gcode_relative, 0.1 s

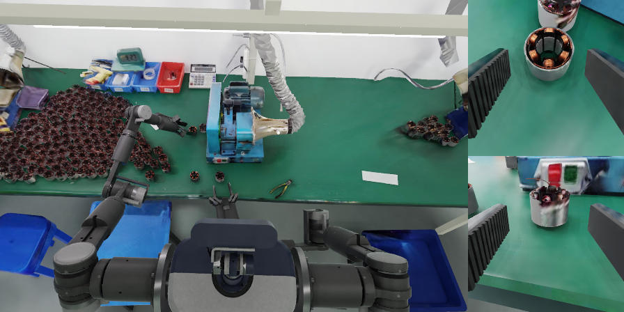R 453 59 35, 95 21 -22, 21 -98 0, 61. L 764 245 49, 36 -56 -75, -84 -55 0, 57. Camera -108 4 1187, 53 0 -85, 3 -100 1

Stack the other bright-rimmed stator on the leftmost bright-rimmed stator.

T1 G91 G1 X0.0 Y0.0 Z0.0 A0.0 B0.0 C0.0 S63.4
T2 G91 G1 X3.6 Y-5.9 Z-8.4 A0.0 B0.0 C0.0 S60.0
